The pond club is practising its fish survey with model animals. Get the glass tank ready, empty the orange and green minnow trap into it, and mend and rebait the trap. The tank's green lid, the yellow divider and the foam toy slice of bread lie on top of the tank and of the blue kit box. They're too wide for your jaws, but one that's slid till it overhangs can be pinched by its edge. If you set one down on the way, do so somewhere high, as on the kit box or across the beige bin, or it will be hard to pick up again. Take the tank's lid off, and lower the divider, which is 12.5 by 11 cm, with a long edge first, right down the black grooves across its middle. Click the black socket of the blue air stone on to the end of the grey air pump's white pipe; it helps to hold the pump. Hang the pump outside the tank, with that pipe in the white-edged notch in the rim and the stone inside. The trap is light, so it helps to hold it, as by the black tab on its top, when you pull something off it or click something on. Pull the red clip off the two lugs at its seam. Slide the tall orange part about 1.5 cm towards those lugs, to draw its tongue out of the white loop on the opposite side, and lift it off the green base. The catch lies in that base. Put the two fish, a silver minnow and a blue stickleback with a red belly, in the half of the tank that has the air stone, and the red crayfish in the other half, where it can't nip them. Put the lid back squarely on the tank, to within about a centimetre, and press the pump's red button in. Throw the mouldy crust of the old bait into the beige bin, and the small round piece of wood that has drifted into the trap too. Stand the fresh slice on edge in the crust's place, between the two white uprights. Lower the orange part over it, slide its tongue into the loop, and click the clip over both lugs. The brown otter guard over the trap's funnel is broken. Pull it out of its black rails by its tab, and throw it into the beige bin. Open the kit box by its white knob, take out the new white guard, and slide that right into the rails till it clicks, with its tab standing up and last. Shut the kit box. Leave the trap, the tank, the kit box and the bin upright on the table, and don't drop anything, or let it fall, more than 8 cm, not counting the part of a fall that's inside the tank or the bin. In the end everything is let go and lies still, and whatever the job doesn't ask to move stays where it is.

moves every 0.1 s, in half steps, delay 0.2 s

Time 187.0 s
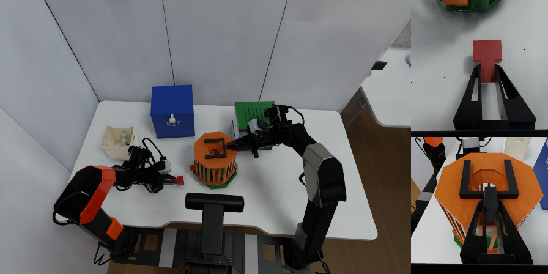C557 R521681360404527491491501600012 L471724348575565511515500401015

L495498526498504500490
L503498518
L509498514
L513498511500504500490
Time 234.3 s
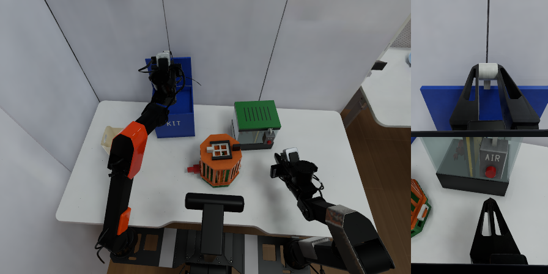C557 R567700363479536591597499522000 L465643437493483598600500507020

R503468484504500502540 L505524428482500499490
R500484496502500502540 L505530428482500499490
R498498502500500500539 L505532434484500499490
R498498502500500500520 L503540438484500499490
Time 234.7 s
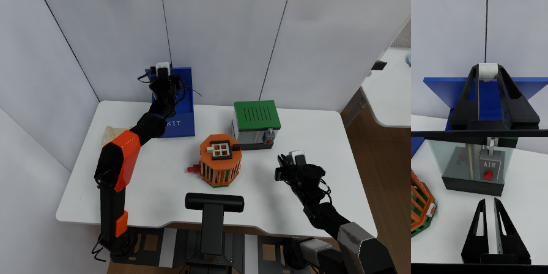C557 R568693358480534592598499522020 L466647424493495600600499507020

R500498502500500500507 L503546438484500499490
L503546442484500499490
L503552448484500499490
L504556452484500499490
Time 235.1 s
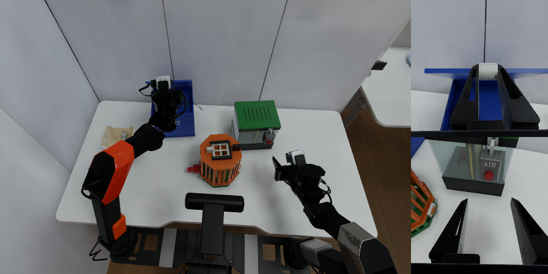C557 R568693358480534592598499522049 L467655412493506600600499507020

L504554456484500499490
L504560462484500499490
L504564466484500499490
L503560470486500499490
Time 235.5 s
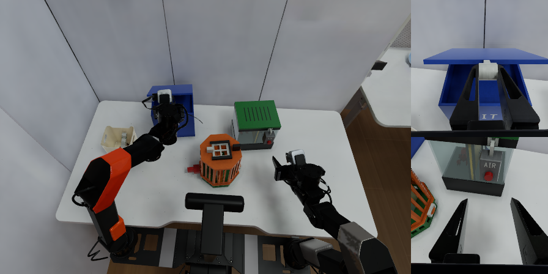C557 R568693358480535592598499522049 L467668403493519598600499507020

L503562478486502499490
L505566482484502499490
L507568484484502501490
L506556494488500501490
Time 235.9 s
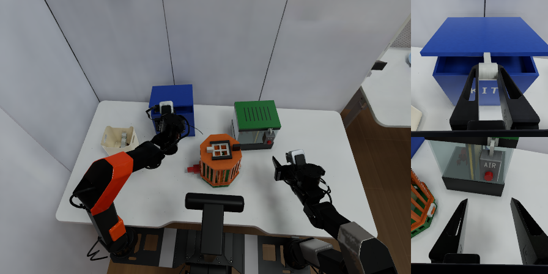C557 R568693358480535592598499522049 L467682398494531595600500507020

L504546504490500498490
L502542506492500498490
L502542504492500500490
L502530504494502500490
